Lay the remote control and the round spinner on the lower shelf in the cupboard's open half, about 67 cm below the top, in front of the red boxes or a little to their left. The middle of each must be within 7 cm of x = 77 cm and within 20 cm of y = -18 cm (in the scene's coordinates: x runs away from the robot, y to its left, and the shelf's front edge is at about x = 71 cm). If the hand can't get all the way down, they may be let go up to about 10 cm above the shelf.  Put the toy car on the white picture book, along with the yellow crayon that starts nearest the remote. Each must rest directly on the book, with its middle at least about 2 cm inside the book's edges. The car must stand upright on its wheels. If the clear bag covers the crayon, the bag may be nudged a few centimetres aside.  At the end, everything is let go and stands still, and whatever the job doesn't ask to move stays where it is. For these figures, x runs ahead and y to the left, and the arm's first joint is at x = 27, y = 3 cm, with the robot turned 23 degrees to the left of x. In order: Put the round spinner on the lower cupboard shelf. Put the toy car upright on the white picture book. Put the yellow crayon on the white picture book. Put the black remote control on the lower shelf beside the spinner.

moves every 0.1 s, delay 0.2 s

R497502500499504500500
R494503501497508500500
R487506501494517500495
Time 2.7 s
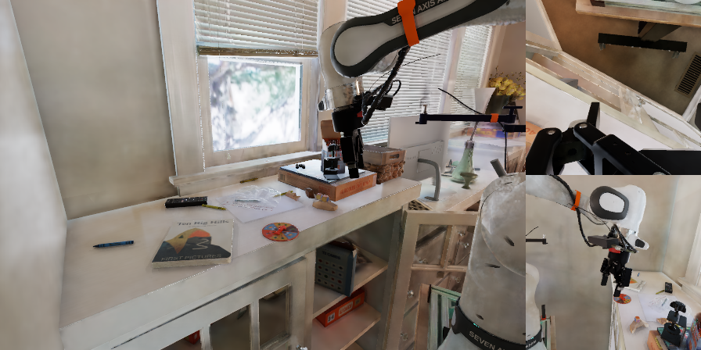C516 R560546405522597491454502411088e626466324

R480508502491525500495
R474509506488533499491
R469510509486539498495
R467511510485542498491
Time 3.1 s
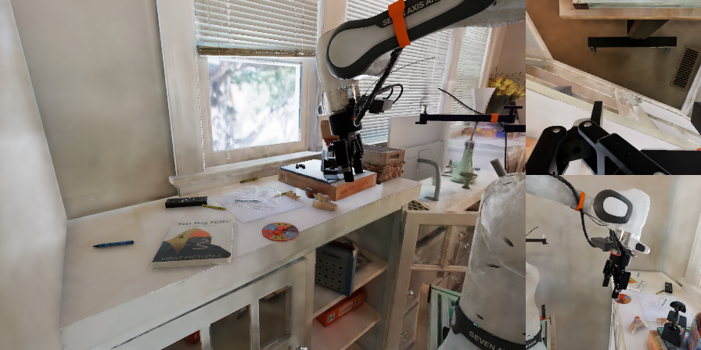C516 R556549404520597483441498419082e622465327

R466511511484543497500
R466510510484543497492
R466509510484543497500
R466509510484544497491
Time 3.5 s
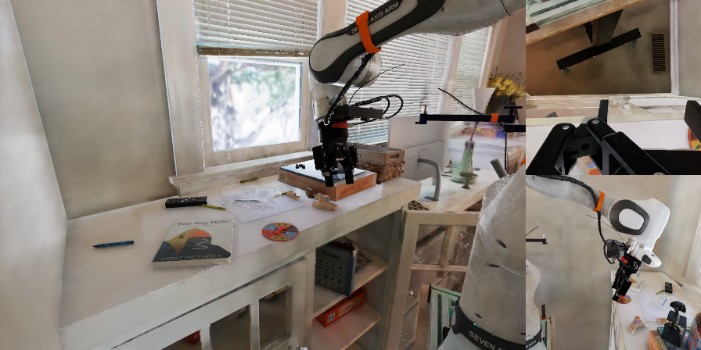C516 R548553404511593466417490445073e613462335

R466509510484544498495
R465510511484544498491
R465510511485544498495
R465511511485544498491
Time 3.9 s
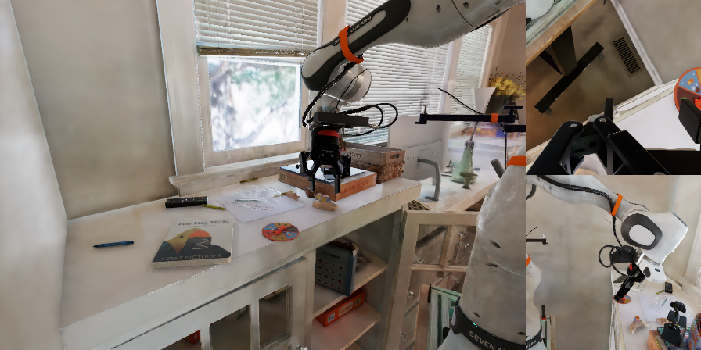C516 R539557405494586450402486487064e605461343

R466512510485544498495
R468513508486543498492
R470513506486541498495
R476510504488535499495
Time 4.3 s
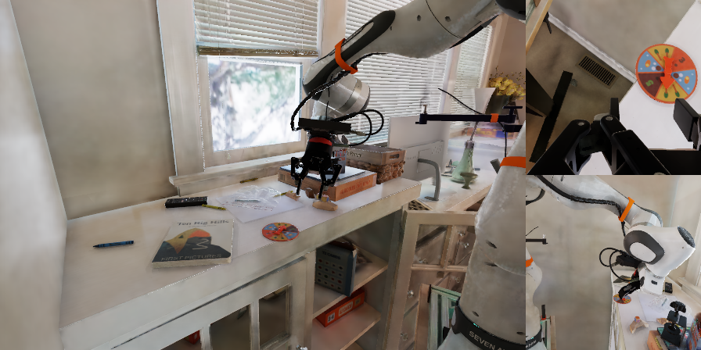C516 R527561408470578445408490537055e601461348

R481508503490529499500
R488505502493521499500
R492502502495516499500
R495499501497511500500
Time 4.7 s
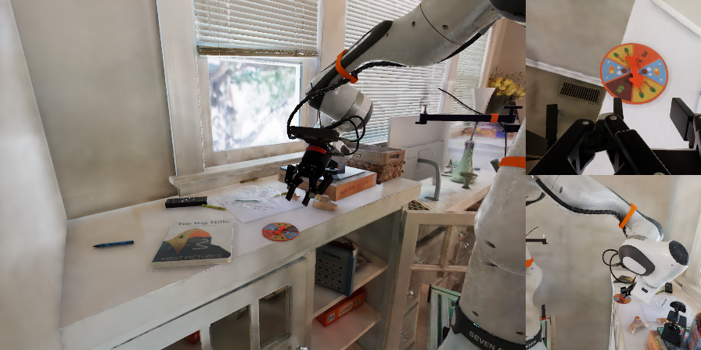C516 R519565409453572449424497565049e600461349

R497497500498507500500
R498496499499505501500
R499496499499504501500
R499496499500504501500
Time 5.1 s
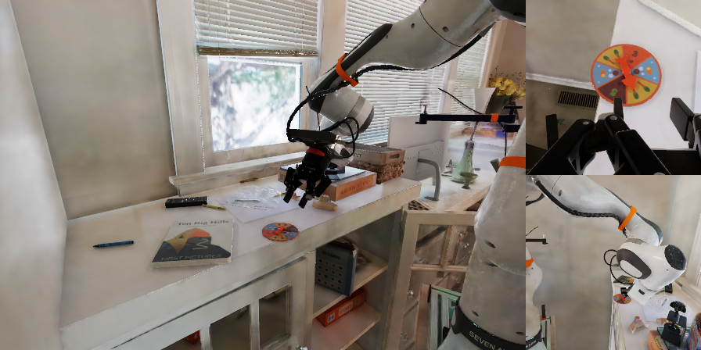C516 R518567410450571451430500572049e600461349

R499496499500504500500
R500496499
R500496499
R500497499
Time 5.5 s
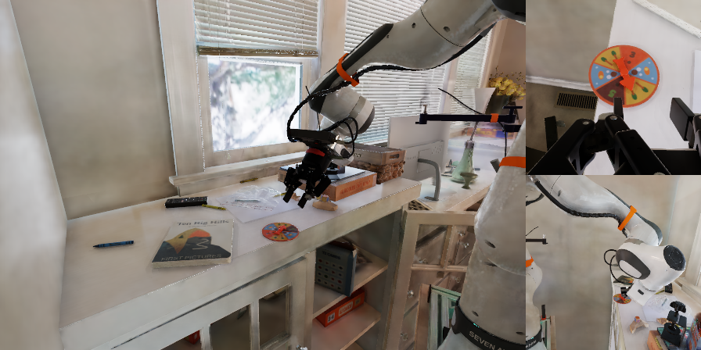C516 R517566410449571452432500573049e600461348

hold
hold
hold
hold
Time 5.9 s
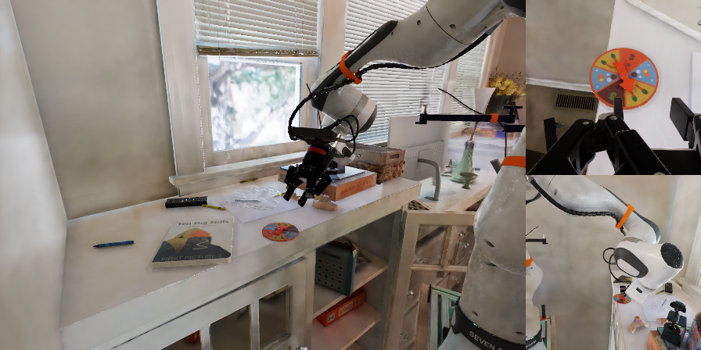C516 R518565409448571453433500574049e602461347

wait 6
R494508489
R489514478
R482521468
R478524462
R480521467
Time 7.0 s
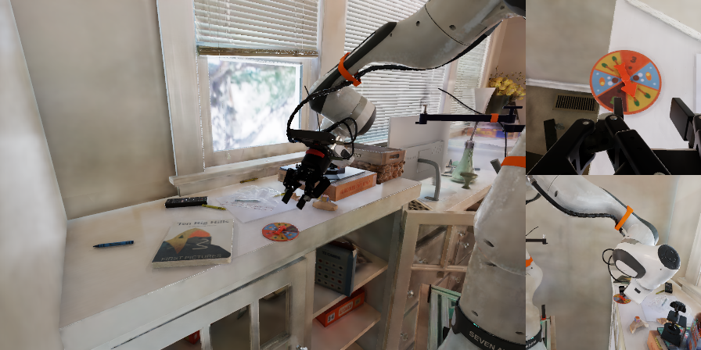C516 R516567407448571453433501575049e601461346

R483517473
R488512483
R491510489
R493509492
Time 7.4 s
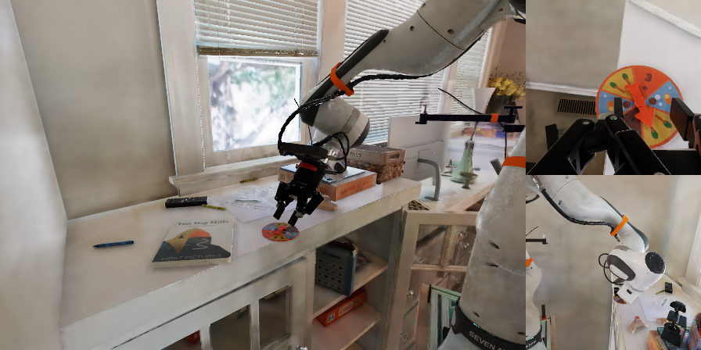C516 R510574398448571452433502575049e600461346

R493510493
R495509494
R496507496501498502500
R497504497501498502500
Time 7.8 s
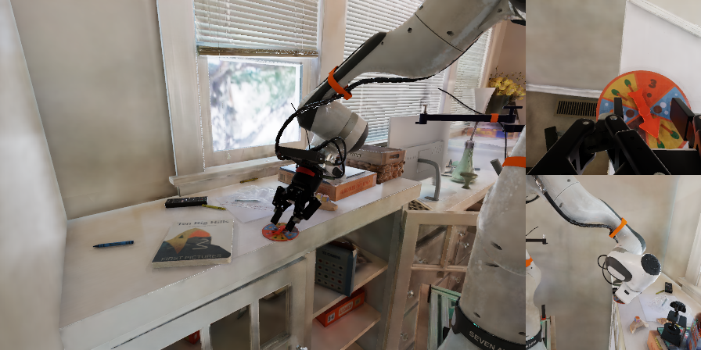C516 R508576396448571453434502575049e599461346

R497502498501498502500
R498502498501497502460
R498502498501497502460
R498502499501498501460
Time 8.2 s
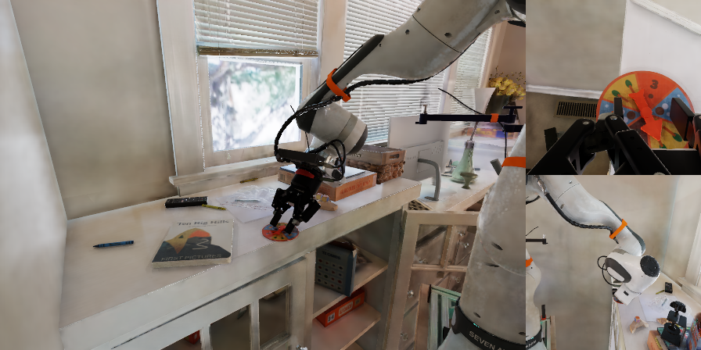C516 R508577395448571453434502575048e599461346

R499501500500499501462
R500501500500499500471
R501501501500500500480
R501502501500500500487
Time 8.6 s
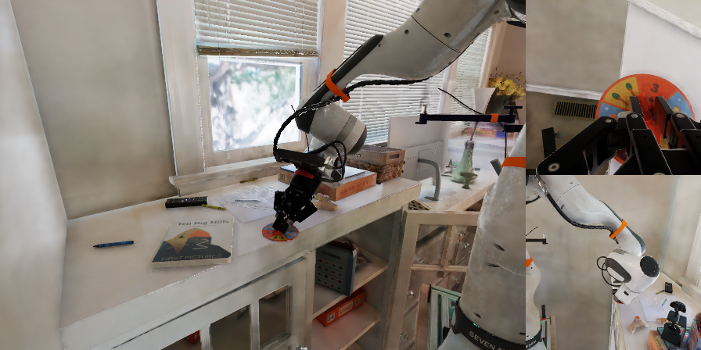C516 R507577395447570452433500574016e599461346

R501502500500500500488
R501502500500500500488
hold
hold
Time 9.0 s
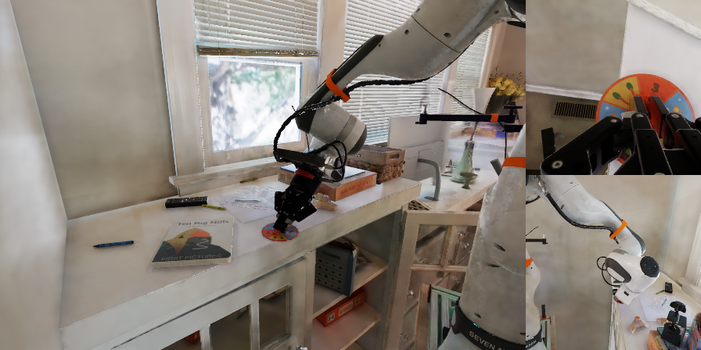C516 R507577395447570452433500574012e599461346

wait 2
R502492501
R502482502
R507470506
R512458510
R515451511
R516450511
R513461506
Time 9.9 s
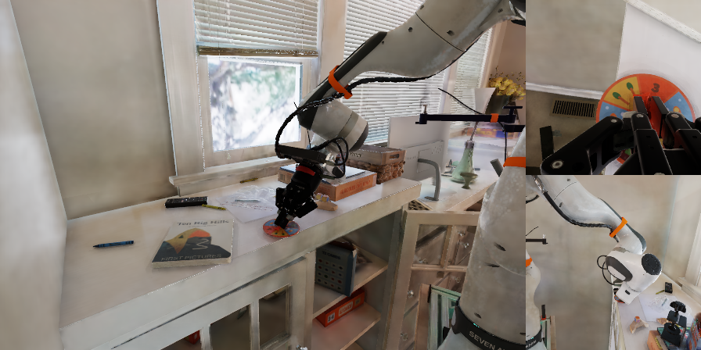C516 R508574397447571453433499574012e600461345

R510472502
R507481498498500497490
R505486497498500497490
R505487497498500497490
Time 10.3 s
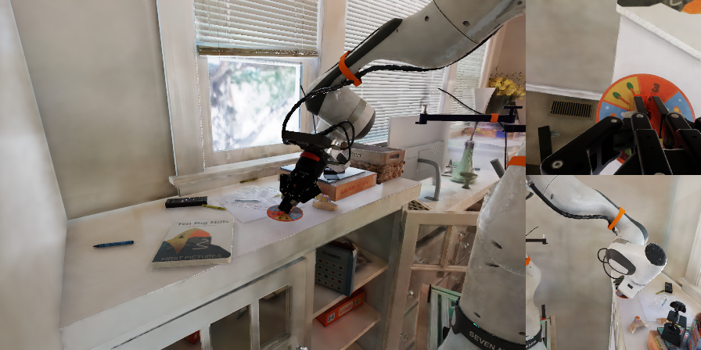C516 R511566400446570454433497574012e604461343

R504486497498500498490
R503487498
R502490499
R501494499
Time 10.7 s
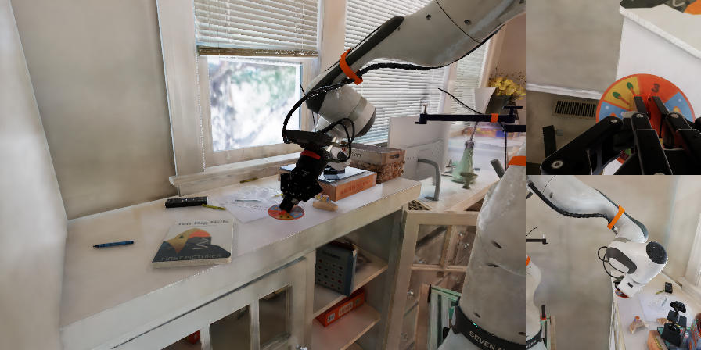C516 R511565399447570453433499574012e605461342

hold
hold
R500503500
R500503500
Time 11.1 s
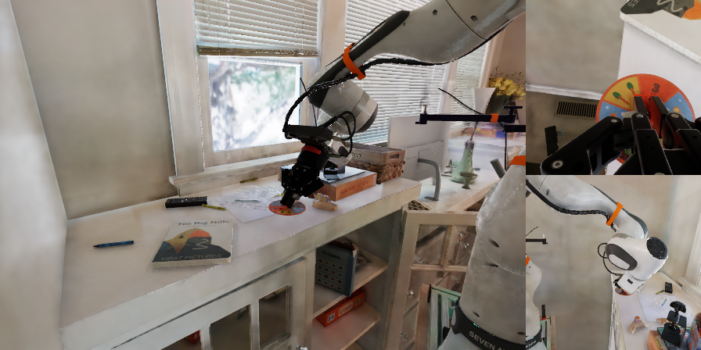C516 R512562399447570453433500574012e606461341

R500503501
R500503500
R500503500
R500503500
R500502500
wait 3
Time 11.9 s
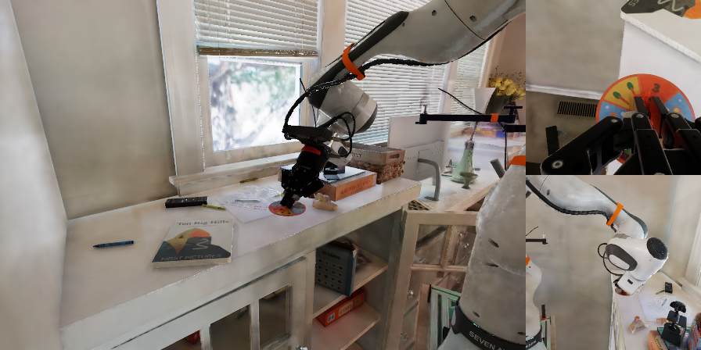C516 R512563399447570452433500574012e606461341

hold
R513497498500501500490
R527493495499502500490
R550489490498504500490
R568484486497506500490
R584489484497509500490
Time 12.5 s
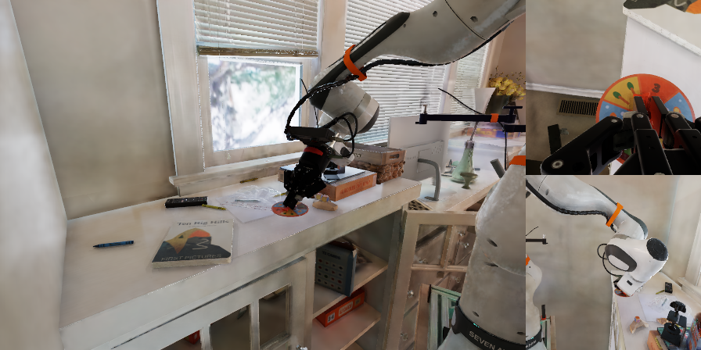C516 R514563399448571452433501575012e606461341

R592497484497511500490
R591513488497514499490
R586527492497515498490
R578541500498515497490
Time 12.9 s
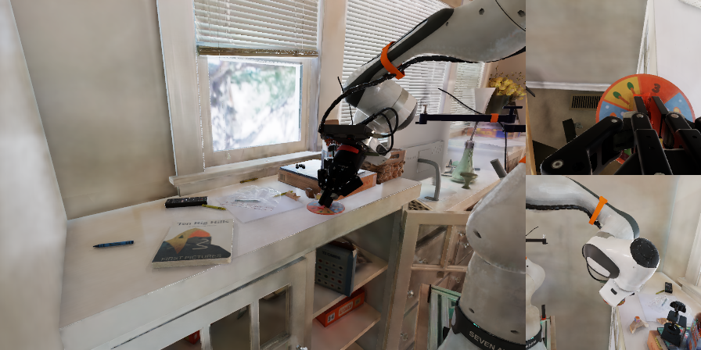C516 R540563398446571454439506579012e615463329

R573550507498514497490
R568559519500514496490
R565566528501515494490
R563570537501515493490
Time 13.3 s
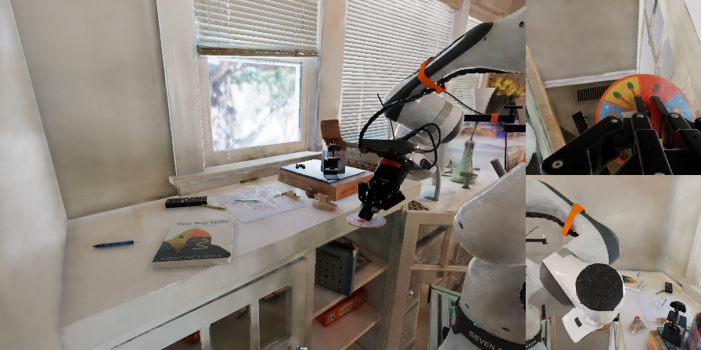C516 R565574399442572461454510588012e618464324

R562572543501515491490
R562571550502516490490
R563569556504517490490
R567567556506519489490
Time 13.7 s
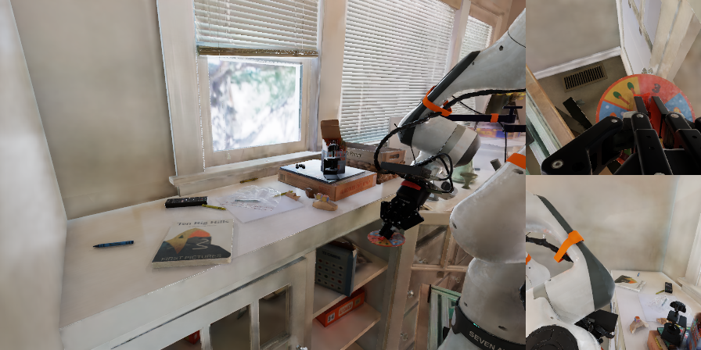C516 R583593409441576473470511595012e614462337

R572565553507520489490
R575565548508521488490
R576564544508521487490
R573567540507521485490
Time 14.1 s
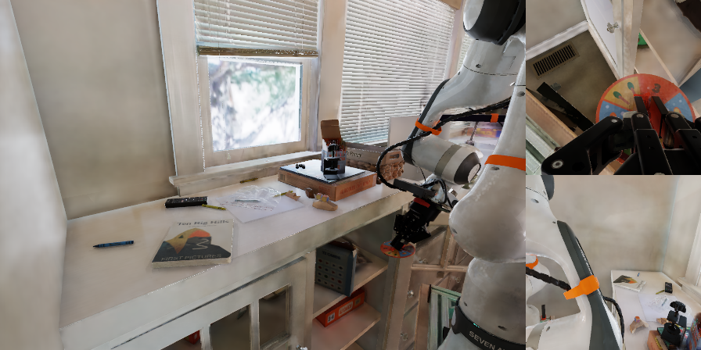C516 R598608422443581488489507599012e607463358

R569570538506520484490
R563577535505519483490
R560582533503518483490
R556589528502516484490
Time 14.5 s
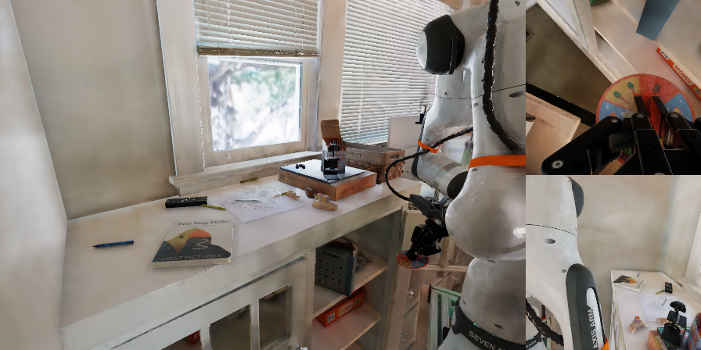C516 R620628434454588510517497598012e602473382

R555594525501515484490
R552598520500513485490
R549601515499511486490
R541604508498507489490
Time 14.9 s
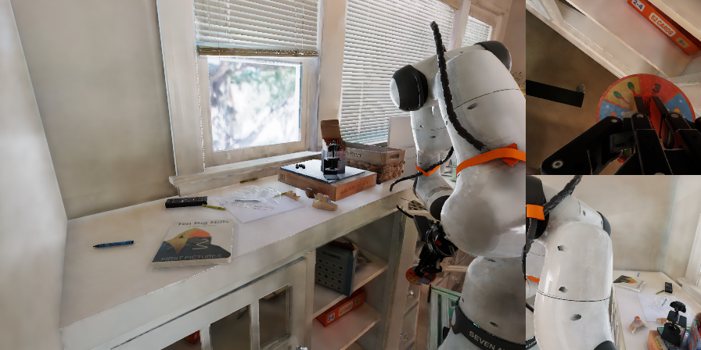C516 R633648441468593520533492594012e600488400

R535605503498504490490
R524606495497499494490
R516605489496496496490
R503603490496494501490
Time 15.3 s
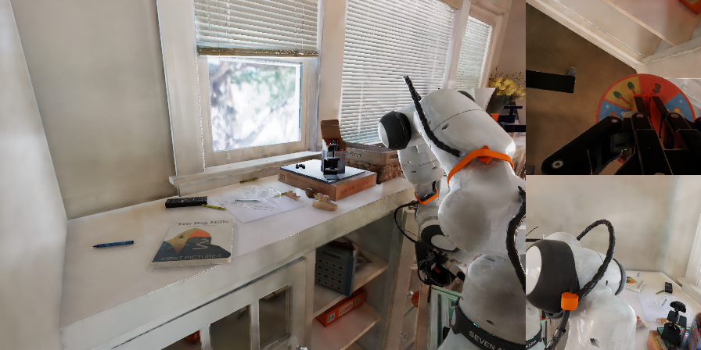C516 R642676442478595521542490590012e602513416

R494601495498493506490
R482594507502495512490
R476587516506496516490
R464575527510501518490
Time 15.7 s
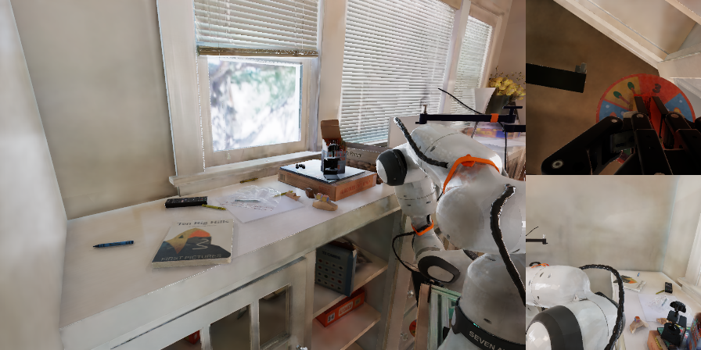C516 R642704437475596515539496592012e606539421

R456564535512505519490
R443549543514511518490e528555480
R433538549515515516490e520547481
R426523552514520514490
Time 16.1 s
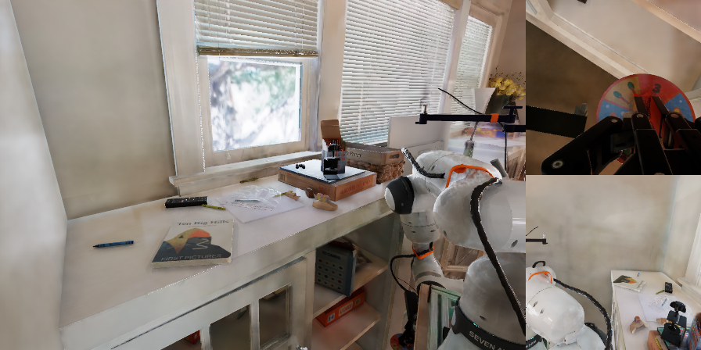C516 R626728442455586523540497592012e614562418

R424512552513523512490
R430503545509525509490
R436498538506525508490
R450495529502523506490
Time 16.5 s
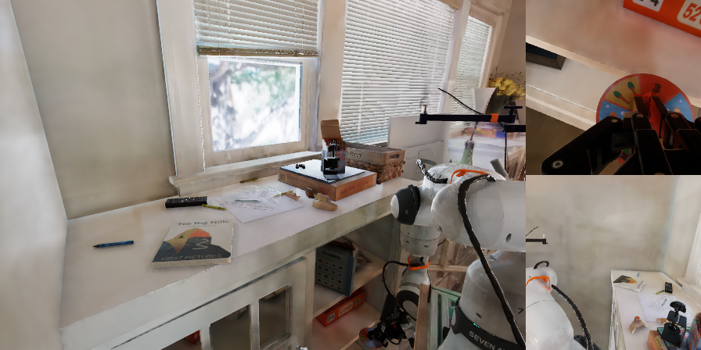C516 R601734456447572544559494580012e617572414

R461494522500521505490
R475495515498518503490e489498503
R483497509497514502490e488497503
R492501501497508500490
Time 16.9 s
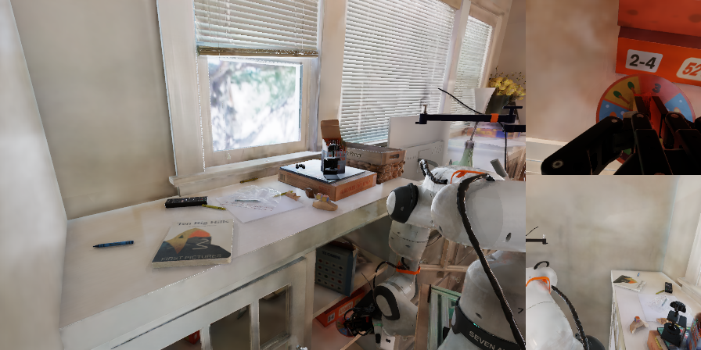C516 R582731467452564560577498563012e615573414

R496502496497503498490
R499503494497501498490
R500503493497500498490
R500503493497500498490
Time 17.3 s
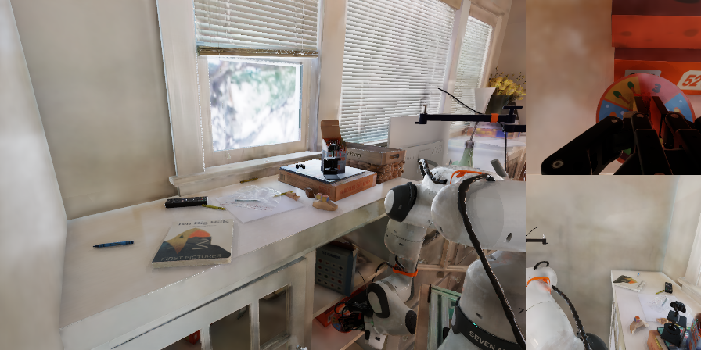C516 R579730470457563564583501556012e613573415

R500503493497500498490
R500503492498499497490
R499502493498499498490
R500501495
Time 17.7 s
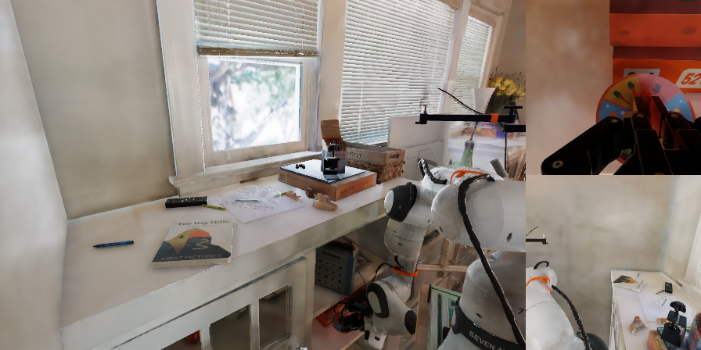C516 R579730470458564564584501554012e613573415

R501500497
R502499499
R502498500
R502498501
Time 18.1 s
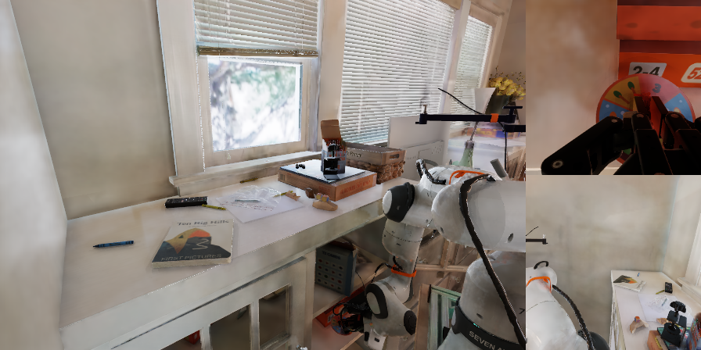C516 R579731468458565563583501555012e612573415

R501498501
hold
hold
hold
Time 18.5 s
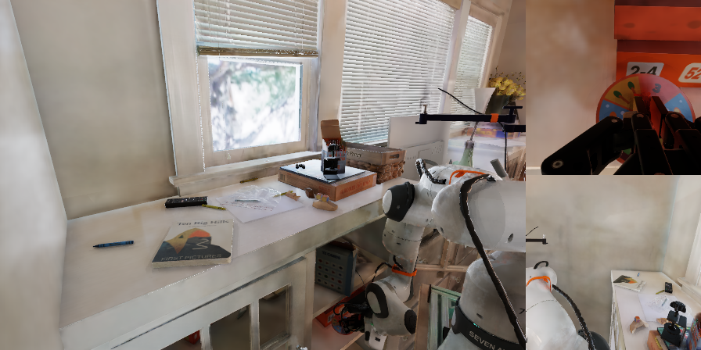C516 R579731468458566563583500555012e612572415

hold
hold
R500500500500500500524
R500500500500500500524
R500500500500500500524
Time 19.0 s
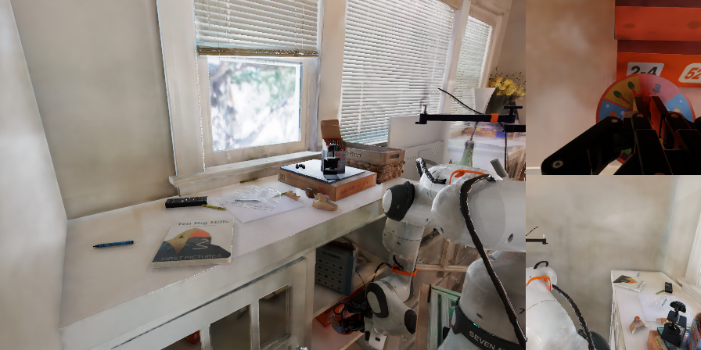C516 R579730468458566563583500555012e612572415

R500500500500500500516
R500500500500500500507
hold
hold
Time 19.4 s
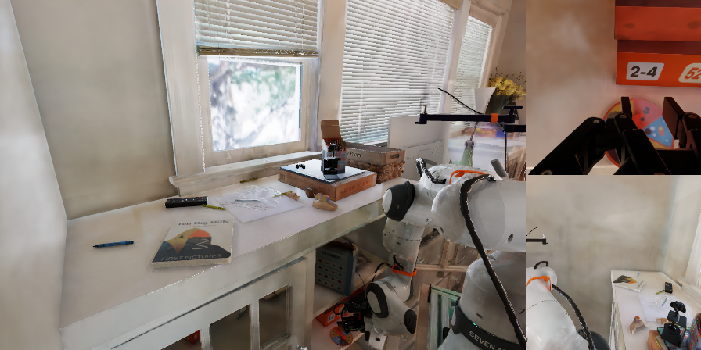C516 R579730468458566563583500555036e612572415

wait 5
R502501495503496499500
R504503490507492499500
R511502481510483500500
R516501474513476501500
R529496466511468502500e510505496
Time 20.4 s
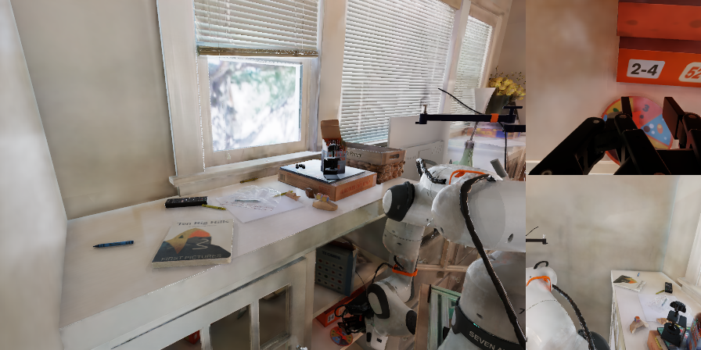C516 R580731467456565562581497559036e612572415

R537490461507463503500e511500498
R542473455498464501500
R542458452490467498500
R532434454484478492500
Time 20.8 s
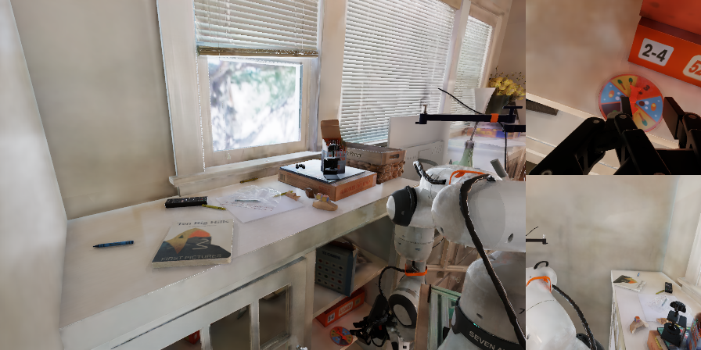C516 R591730457439560551557489581036e615571415

R521415456482487487500
R510400476484500488500
R505390492487510490500
R512390510491514495500e485384493
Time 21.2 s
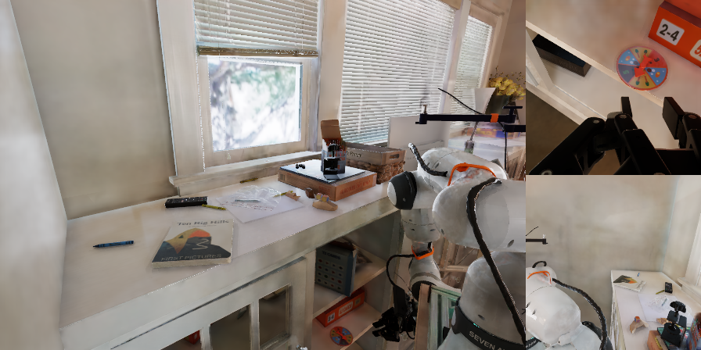C516 R605719448435569533539493592036e615559418

R523394521494516498500e496396484
R527396517495515500504
R526398509494513501500
R514398495492512501505
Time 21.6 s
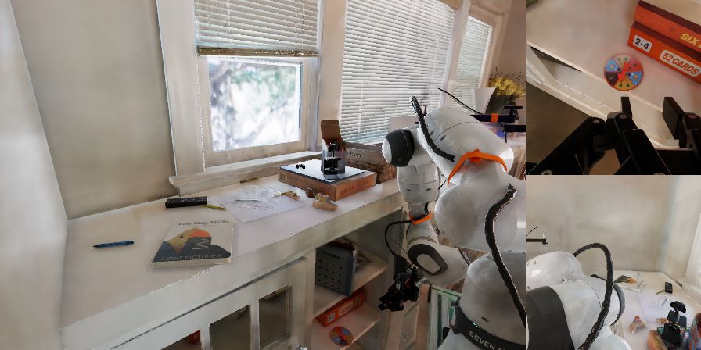C516 R611687452447579532549498587036e608524418

R504397485490511500500
R493396476489509499500
R486394471489507499500
R481395472491505499500
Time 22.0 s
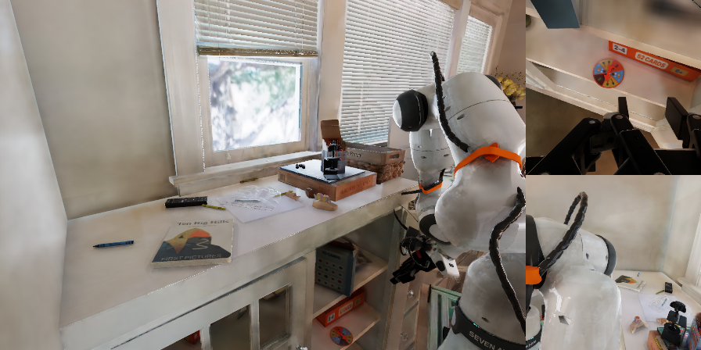C516 R619660452453582533559502580041e608499408

R479395475492504499500
R477399482494503498500
R475402488496502498500
R473405494498500497500
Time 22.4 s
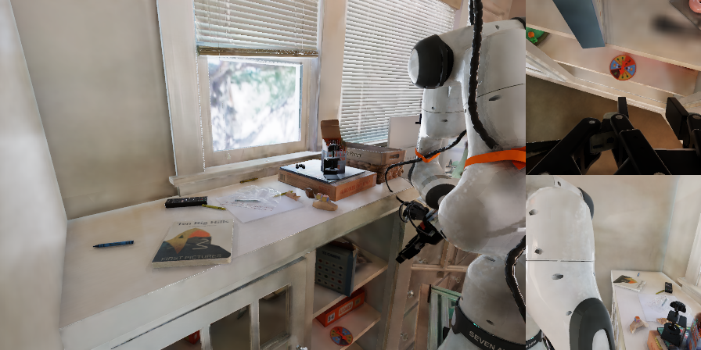C516 R617632445457587526563508577041e604476386

R472408498499499497500
R475408498502499496500
R478407496503498496500
R477404500505498495500
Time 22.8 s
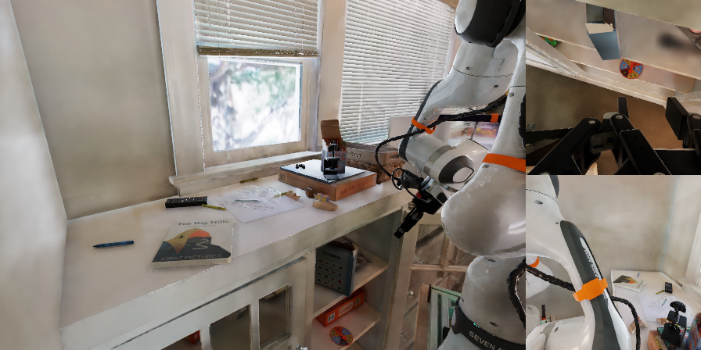C516 R611607443461590521562509578041e606463356

R475401503505497494500
R472401511505496493500
R469403517504495492500e492509449
R467406527503495492500e493505474
